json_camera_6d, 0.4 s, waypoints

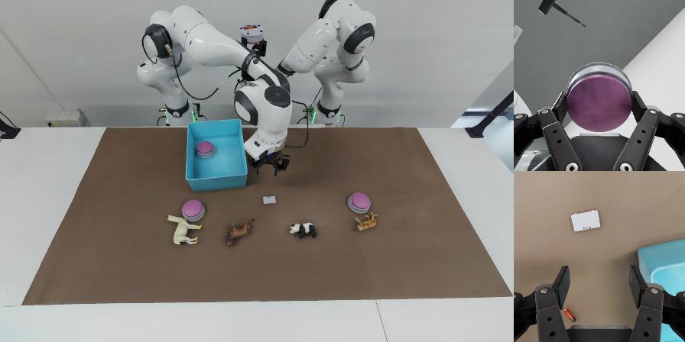R 36 6 894, -5 58 81, -100 -10 1, 62. L -17 -476 845, 5 -57 -82, 64 -61 47, 79. Camera 891, 2 -58 -81
{"right": {"position": [0.036, 0.006, 0.894], "rotation": [-0.084, 0.810, -0.581, -0.995, -0.095, 0.012], "gripper": 0.062}, "left": {"position": [-0.017, -0.476, 0.845], "rotation": [0.763, 0.552, -0.338, 0.645, -0.606, 0.466], "gripper": 0.079}}

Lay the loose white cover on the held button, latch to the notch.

{"right": {"position": [0.054, 0.085, 0.966], "rotation": [0.107, 0.810, -0.577, -0.994, 0.075, -0.078], "gripper": 0.062}, "left": {"position": [-0.017, -0.473, 0.845], "rotation": [0.761, 0.557, -0.332, 0.646, -0.607, 0.462], "gripper": 0.039}}
